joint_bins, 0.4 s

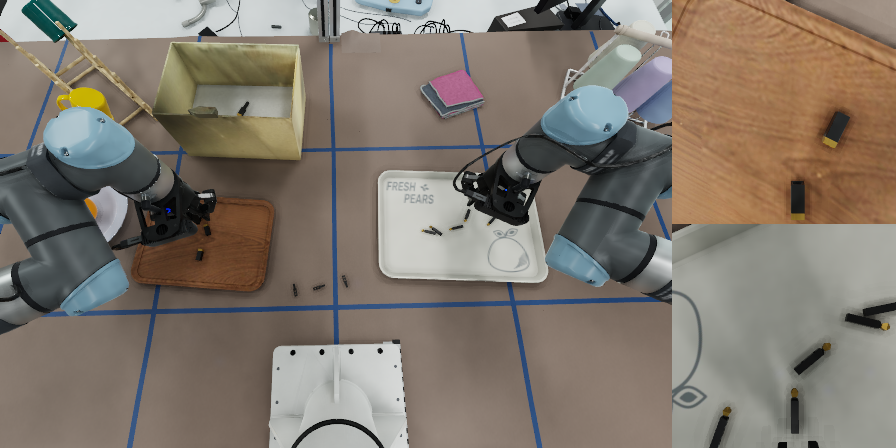R joints 37 -78 101 -74 115 -91, 422 -341 37, 0 0 -100, 46 89 0, 17. L joints -34 -105 -102 -103 -114 98, 405 295 41, 0 0 -100, -29 96 0, 20. Camera 189 -7 648, 30 -1 -95, -3 -100 0

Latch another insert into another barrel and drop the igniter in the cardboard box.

124 128 125 132 126 131 51 134 130 128 124 132 123 59
